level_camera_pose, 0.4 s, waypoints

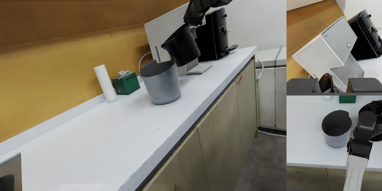R 234 -36 724, 19 0 98, 80 59 -15, 10. Camera 245, -10 31 94, 96 29 0
R558491431519500598580559485010

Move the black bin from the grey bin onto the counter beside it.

R565508431524494597576564485000
